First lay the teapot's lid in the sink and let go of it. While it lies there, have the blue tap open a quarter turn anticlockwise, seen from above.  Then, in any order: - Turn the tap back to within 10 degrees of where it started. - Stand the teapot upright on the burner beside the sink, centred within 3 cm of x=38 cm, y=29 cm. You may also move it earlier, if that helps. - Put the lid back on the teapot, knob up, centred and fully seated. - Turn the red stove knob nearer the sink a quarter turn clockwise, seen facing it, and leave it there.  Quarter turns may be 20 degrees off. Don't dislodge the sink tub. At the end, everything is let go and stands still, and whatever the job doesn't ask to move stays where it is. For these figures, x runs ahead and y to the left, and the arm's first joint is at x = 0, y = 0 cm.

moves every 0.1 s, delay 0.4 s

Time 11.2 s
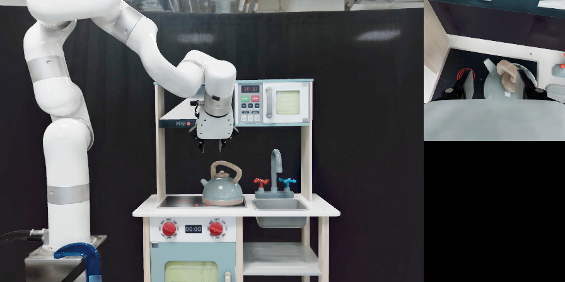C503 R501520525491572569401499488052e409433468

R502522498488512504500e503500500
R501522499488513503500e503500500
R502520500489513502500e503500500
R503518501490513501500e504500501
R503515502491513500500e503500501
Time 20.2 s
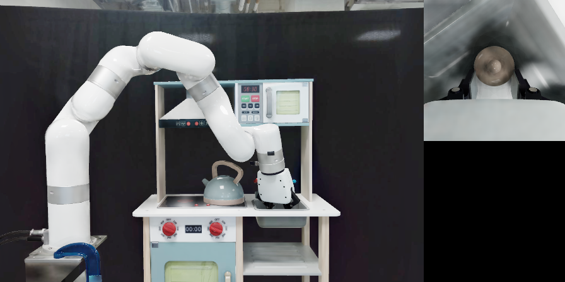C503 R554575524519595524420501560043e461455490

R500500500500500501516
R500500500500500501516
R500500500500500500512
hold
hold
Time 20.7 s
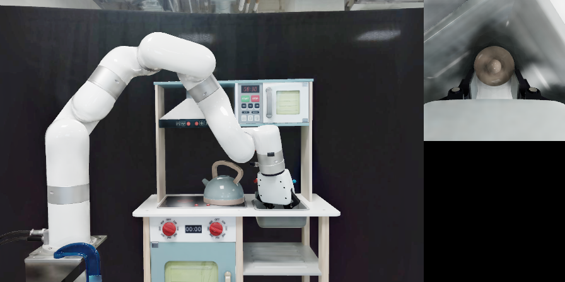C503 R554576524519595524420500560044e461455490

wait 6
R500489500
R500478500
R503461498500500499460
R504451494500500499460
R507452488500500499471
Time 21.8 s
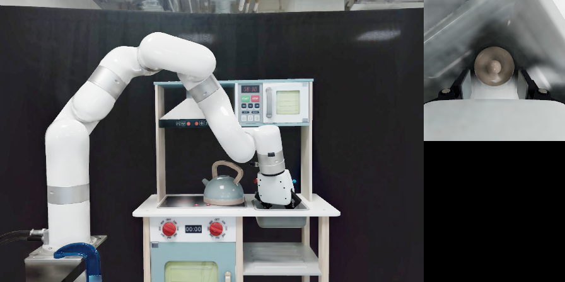C503 R554576524518595524420500560057e460454490

R508459485500500499490
R507463484
R507464484
R508463484
R508463484
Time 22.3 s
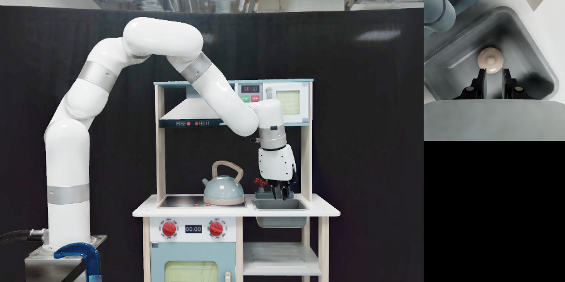C503 R554556521517596524420500560019e452447486

R506477490
R503492497
hold
hold
hold
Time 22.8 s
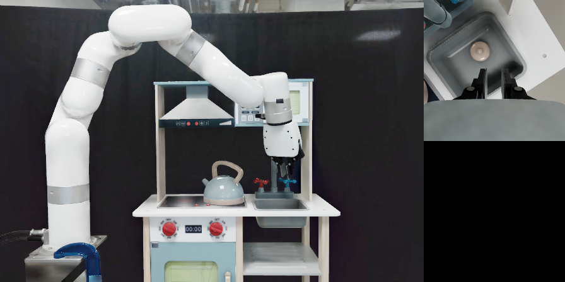C503 R557538513518595524420500560018e447443482

hold
R499502501501501501500e501500500
R496507503503502503500e503502500
R492514506506504506500e506504500
R489520508509506510500e510506501
R486524511511508513500e513508501
R486525514513509514500e515509500
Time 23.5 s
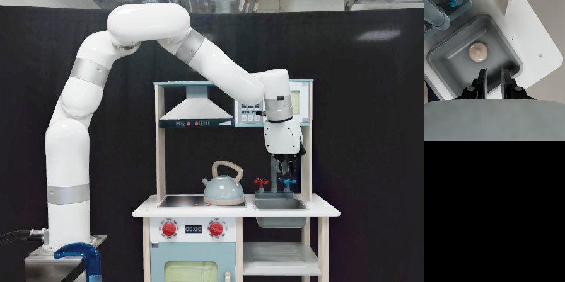C503 R558537513518595524420500561018e447443481

R485524518516510515500e516511499
R486523521518512516500e518512498
R488520523520512517500e519514497
R491515525521513516500e520515496
R497510524522514515500e519515495
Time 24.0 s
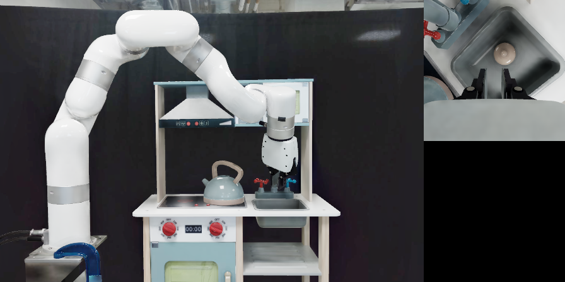C503 R551547519504591541432472567018e452446481

R501505524524513515500e519517494
R507502520523514513500e519517493
R512497515522515511500e516516493
R515493511522514510500e515516492
R518494506520513508500e515516492
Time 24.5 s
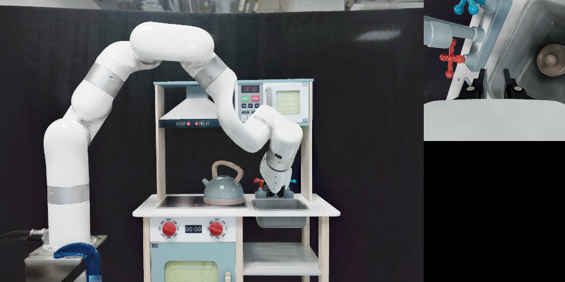C503 R546555534494562578467425557018e462453479

R520493502518512507500e513515492
R519493499516511505500e510513493
R517494496513509503500e508510494
R511496496509506503500e505507496
R507498497505504501500e503504498
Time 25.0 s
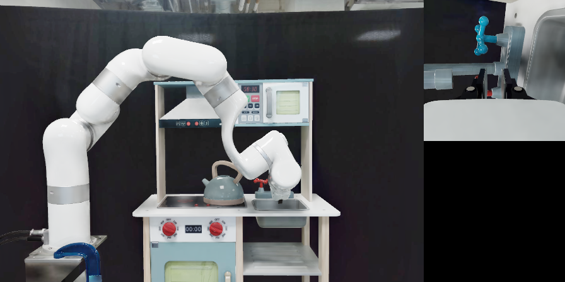C503 R554551541510524597495403525018e471461475

R503499499e501501499
hold
hold
hold
hold
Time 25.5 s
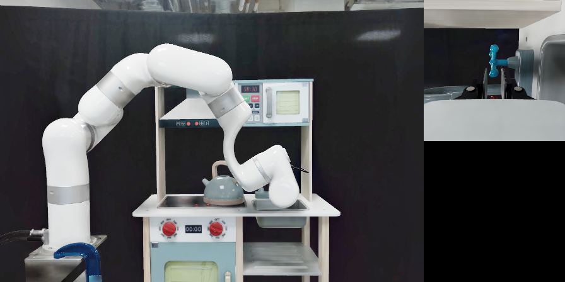C503 R560548540521507597501400507018e474466473

R501501502
R501501505
R501500506
R501500506
R501500505
R501500504
R501500504
R501501504
R500501504
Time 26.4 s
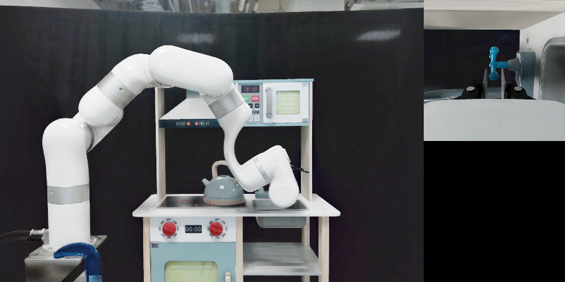C503 R561548542522507597501400507018e474466474

R500500503
R501500503
R501500503
R500500503
R500500503
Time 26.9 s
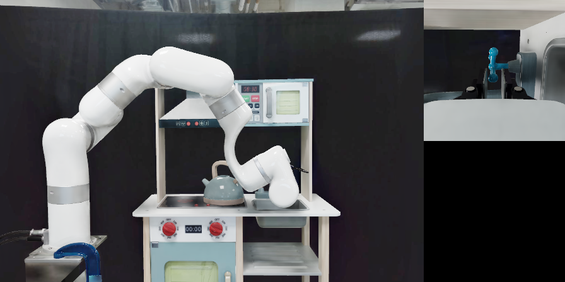C503 R561549544522507597501400507018e474467474

R500500503
R500500503
R501500503
R501500503
R500500503
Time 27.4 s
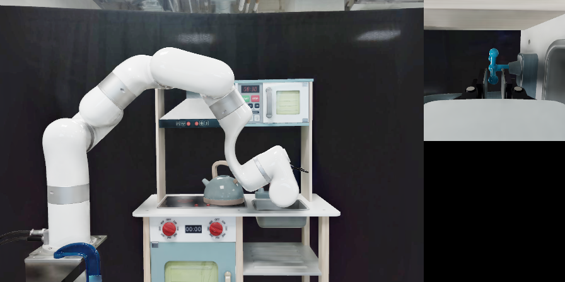C503 R562549545522507597501400507018e475467475

R500500503
R500500502500500501490
R500500501500500501490
R500500500500500500493
hold
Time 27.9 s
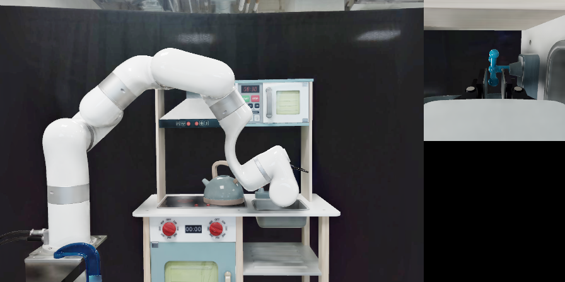C503 R562549546522507597501400507018e475467475

hold
hold
hold
hold
hold
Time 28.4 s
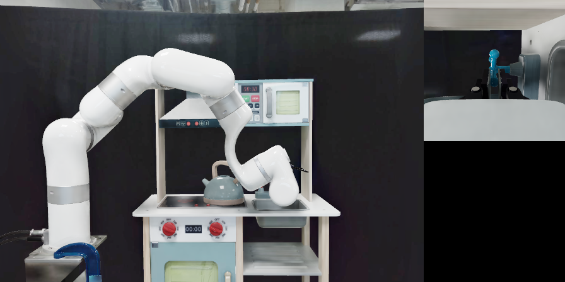C503 R562548547522507597502400507010e475467475

hold
R503500499
R505500498
R507500498498499500500
R508500498
R508499499497499500500
R508500499496499500500
R508500500496498500500
R507500501496498501500
R506499501
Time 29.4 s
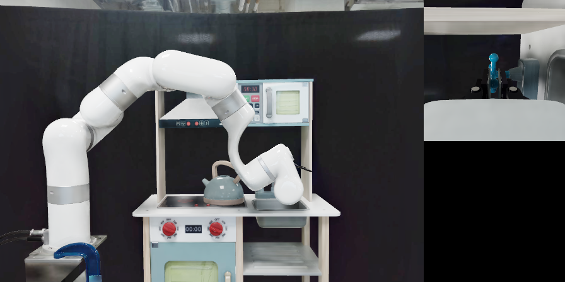C503 R564548546520509598503400509010e475468476

R505500501497499500500
R505500502496498500500
R504500502497498500500
R504500502497498500500
R504500503497498500500
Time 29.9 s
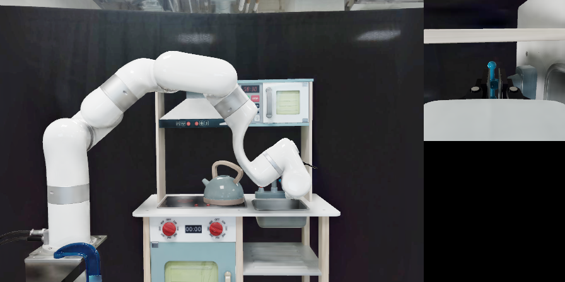C503 R567549546517515597503401514010e476469477

R503500503497499500500
R500500500500500500505
R500500500500500500500
R496501497
R496500497
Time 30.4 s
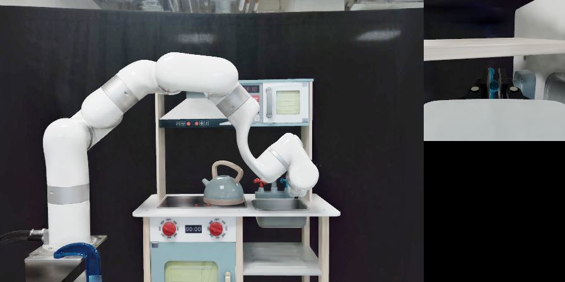C503 R569549547514521597503402521011e476470478

R497501499
hold
hold
R500500501
R501500502
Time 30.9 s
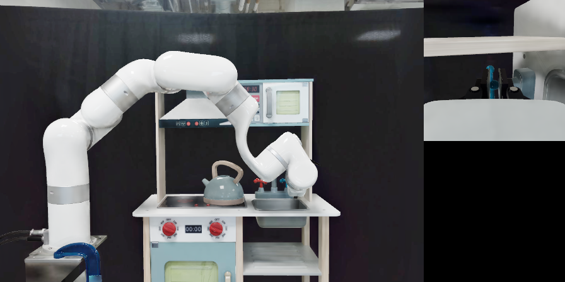C503 R568549546514522597503402522011e476469478

R502500503499499500500
R502500503
R501500502
R501501502499499501500
R501501503
R502500504498499500500
R501500504
R501500504498499500500
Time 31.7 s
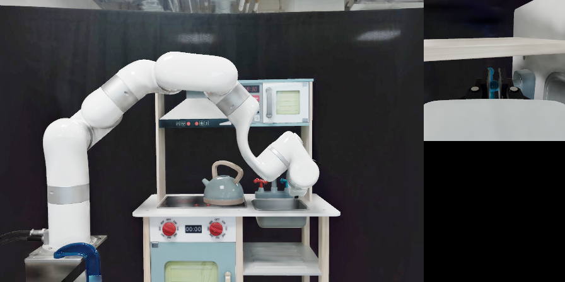C503 R569549547513523596504403523011e476470478

R500501503
R500500504499499500500
R500500504498499500500
R501500504
R500500505499498500500
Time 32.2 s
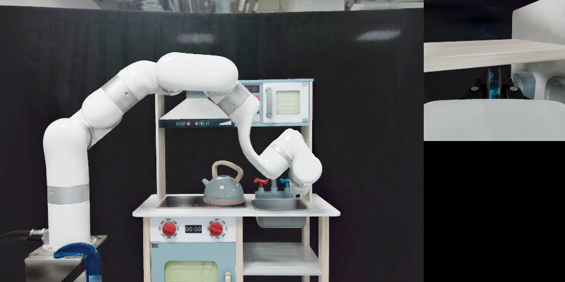C503 R570549547512526596504404526011e476470479

R500501505
R500500505499499500500
R499500504
R499500503
R499500503
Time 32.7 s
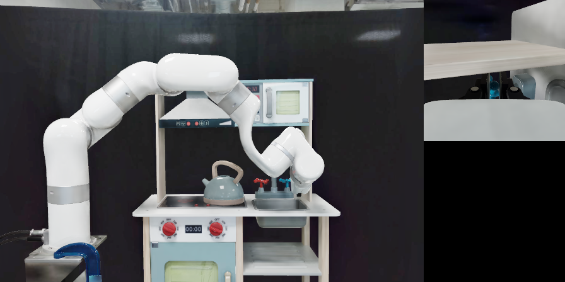C503 R571549548510529595503404529011e476471480

R498501503
R498501503
R499500503
R499500503
R498501503
R497500500502501501500
R496499498503501500500
R494499497504502500500
R494500496505503500500
R493500496505502500500
R493500496506502500500
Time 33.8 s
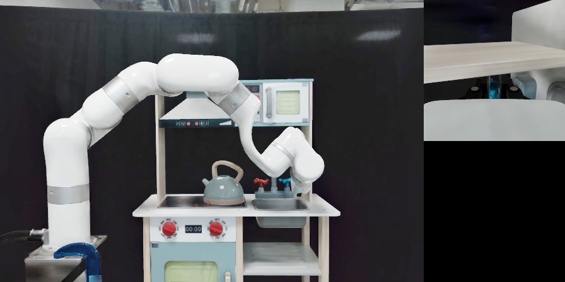C503 R571549548511528595503404528011e476471480

R493500497506503500500
R493500497505503500500
R492499498504502499500
R493500498504502499500
R493500499504502500500
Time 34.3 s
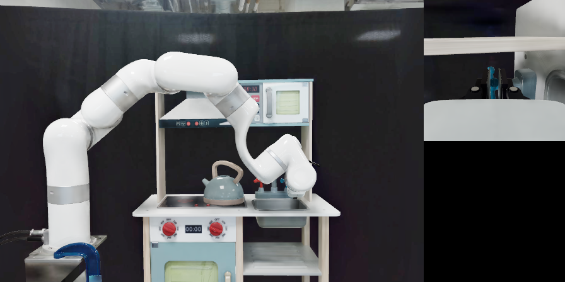C503 R568549546516518597503402518010e476470478

R492500499504502500500
R492499500503501500500
R493500501502501500500
R493500502
R492500503
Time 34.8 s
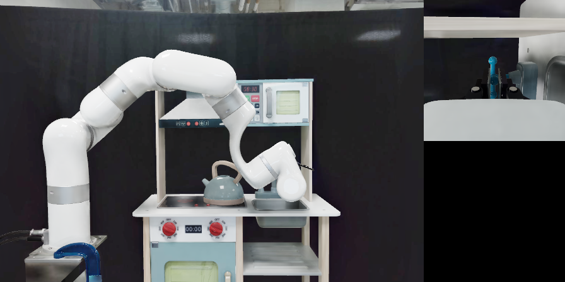C503 R565548546520510597502401510010e475468476

R493499504
R493499505
R495500504
R498500503
R498499503501499500514
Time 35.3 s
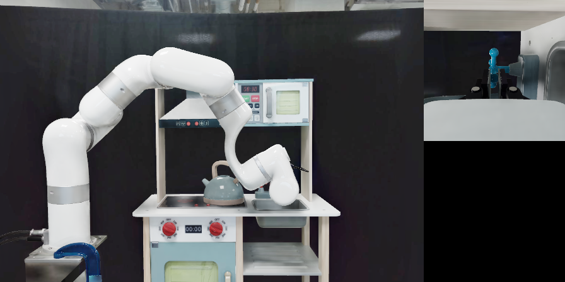C503 R562548546522508597502400508010e474467475

R498499503501499500508
hold
hold
hold
hold
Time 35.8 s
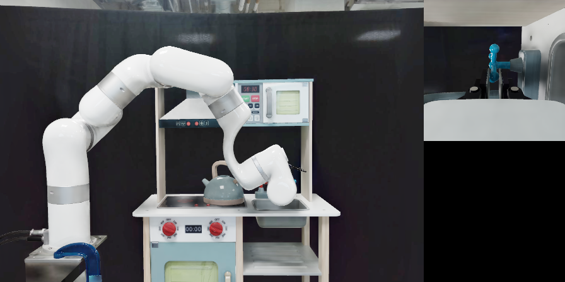C503 R560548547522507597502400507012e474466475

R500499497
R499499494
R499499493
R499500493
R499500494
R500500495
R501500495501499500500
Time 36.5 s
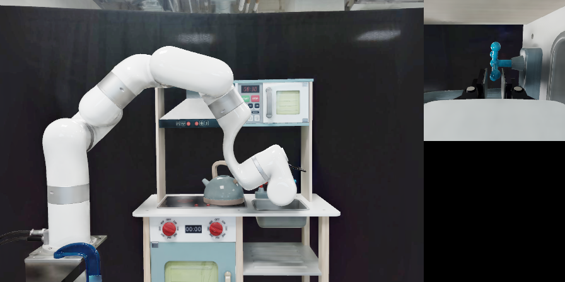C503 R560548546521507598502400507018e474466475

R501501495
R502502495501499500500
R501500496501498500500
R502500495
R502500496501499500500
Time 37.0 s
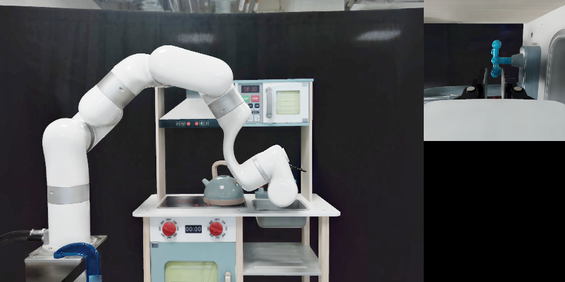C503 R559548544520506598502400506018e474466474

R501501497
R501502496500499500500
R501500497
R502500497
R501500498
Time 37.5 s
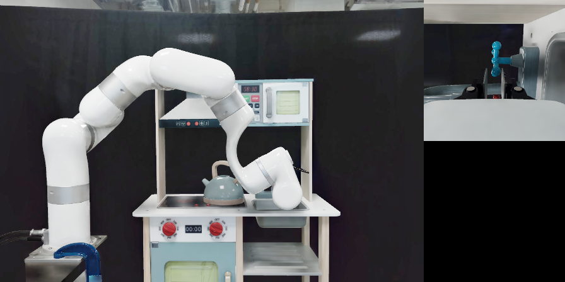C503 R560548542517504598501400504018e475468473

R501500497
R501500496
R501500497
R501500497
R501500497
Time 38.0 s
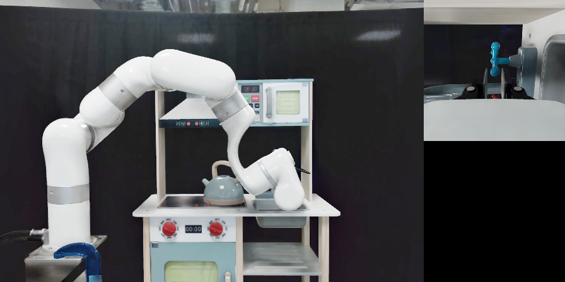C503 R560548542516504599501400504018e476469472

R501501498
hold
hold
hold
hold
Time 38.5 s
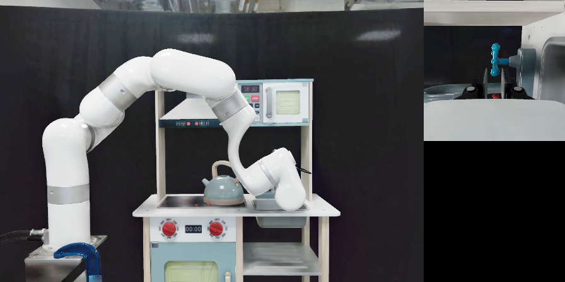C503 R560548540516504599501400504018e476469472

R499501500e500499500
R495502501497497499500e498497501
R489504503493494498500e496494502
R486505503489493497500e493490503
R482506503486491497500e491487503
R480506501484489496500e490486504
R480506497483488493500e488484505
R482506493481487491500e486483505
R485506487479487490500e485482504
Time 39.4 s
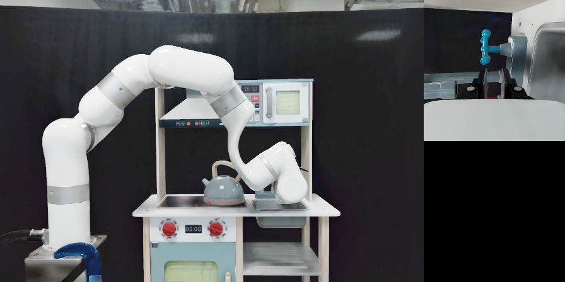C503 R555551540507518598497402518018e474466473

R490502483478487488500e483481504
R495498480478487487500e481481504
R500494479478487485500e481482504
R505490477479488483500e480482503
R509484477480488483500e480483502
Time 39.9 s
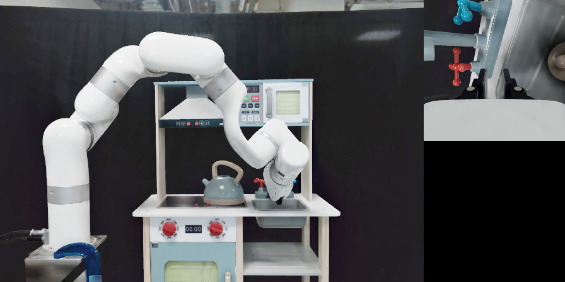C503 R546557535490554584475417550018e467458475

R512480479481489483500e480485502
R515477482483489483500e481486501
R514475485485490484500e483488501
R515474489488491485500e484489500
R513476492490492487500e486491500
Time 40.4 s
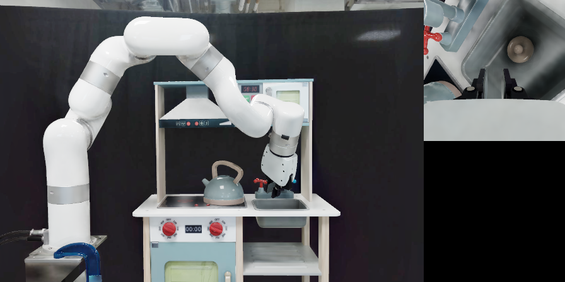C503 R548553521495586551441456568018e458449477

R511480494492494489500e489493500
R507485497494495492500e491495500
R503491498496497496500e495497500
R501496500e498499500
hold
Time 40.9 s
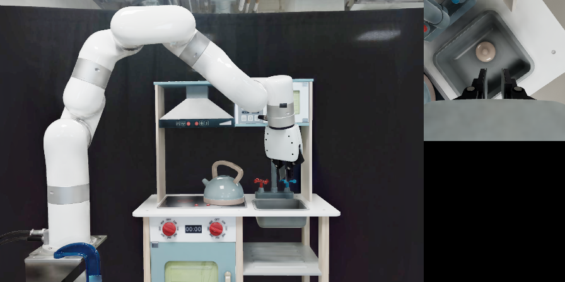C503 R556541513514595528422493563018e450444477

hold
hold
hold
R500521511501500500500e508505506
R497566530502500500500e525519520
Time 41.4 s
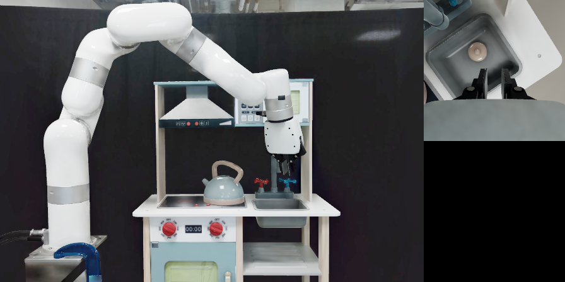C503 R558537513518595524420500560018e449443478

R486605537e535531533
R479594523497500504500e528529531
R487544505497500503500e512514514
R499506498
R502498498
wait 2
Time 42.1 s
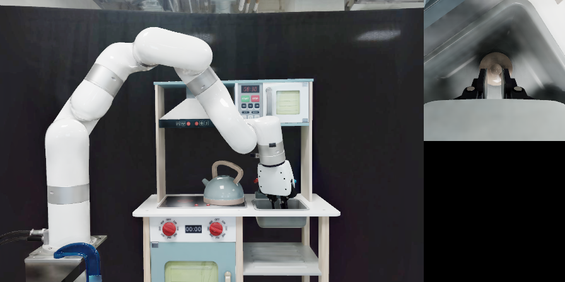C503 R554570526518595525420499560018e459452488

R500501500500500500540
R500502500500500500540
R500503500500500500531
R500503499500500500512
R500502500
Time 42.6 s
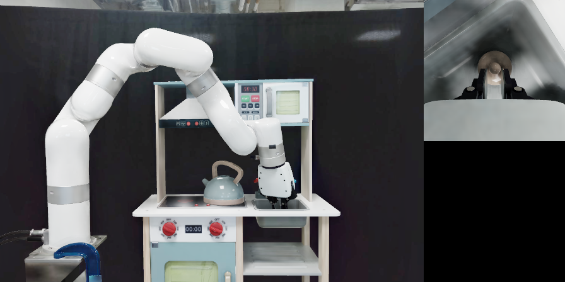C503 R554571525518595524420500560018e459453488

R500502500
hold
R500502500
R500502501
R500503501
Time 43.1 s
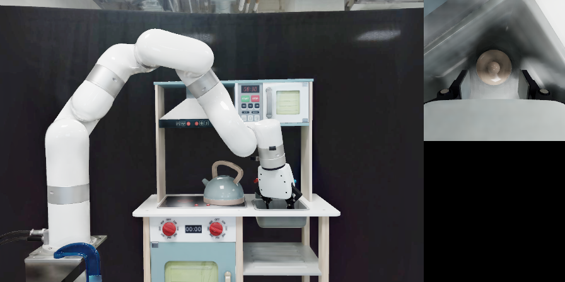C503 R554572525518595524420500560059e460453488

R500503500
R500503500
R500502500
R500502501
R500502500
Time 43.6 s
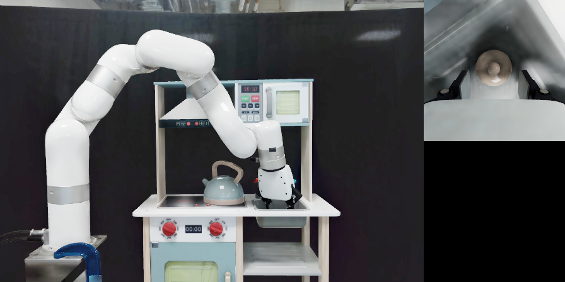C503 R554573525518595524420500560059e460454488

R500503500
R500502500
R499502500
R500502500
R500503501
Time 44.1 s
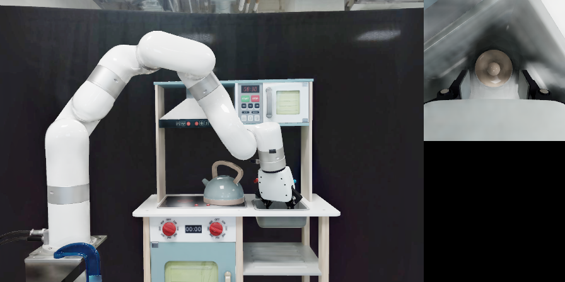C503 R554574525518595524420500560059e461454489

R500503501
R500502500
R500502500
R500503500
R499502500500500500477
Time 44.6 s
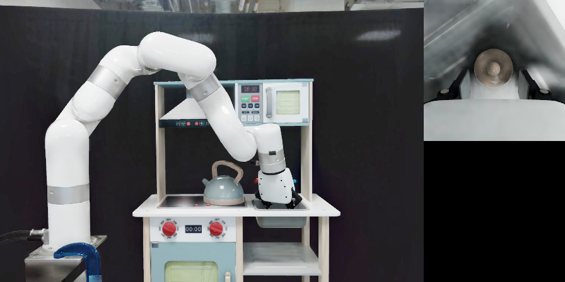C503 R554575525518595524420500560059e461455489

R500500500500500500477
R500500500500500500484
R500500500500500500493
R500500500500500500493
R500500500500500500493
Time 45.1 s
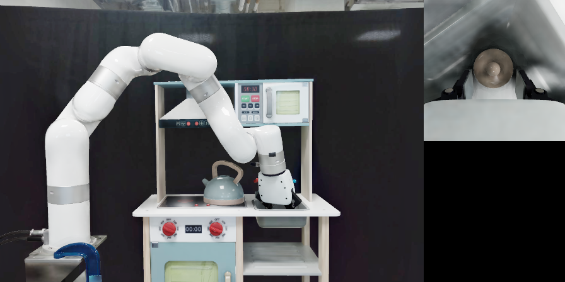C503 R554576525518595524420500560048e462455489

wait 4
R500493500
R500485500
R496469493
R492458486
R491453482
R491454481
R490455482
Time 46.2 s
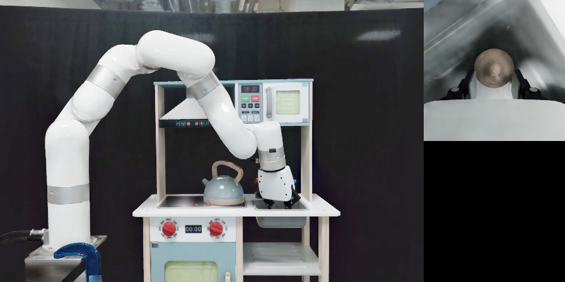C503 R554572524518595524420499560043e459453488

R491454482
R495473490
R500492497
R498502500
hold
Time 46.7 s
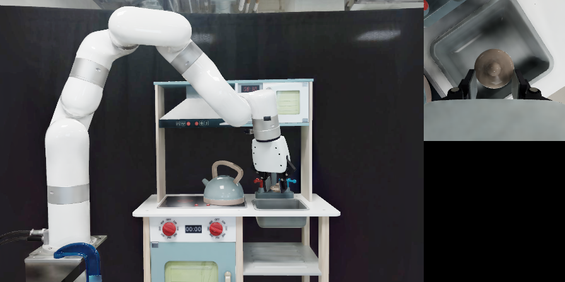C503 R548548515518595524420500560043e446442481

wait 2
R496498501e496498499
R486493501501499500490e487494494
R473486500502498500490e474489488
R461481499503498499490e462486484
R451480499504497499490e452486480
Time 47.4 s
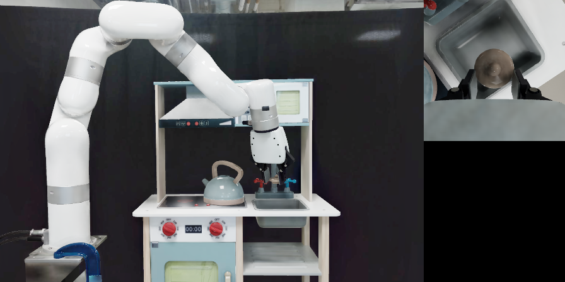C503 R547544514518595524420500560043e441439479

R444484497503496499490e446489479
R441488495502496499490e443494479
R442493494501495499490e443499480
R447498492500496498490e447503482
R455502492500497498490e454506485
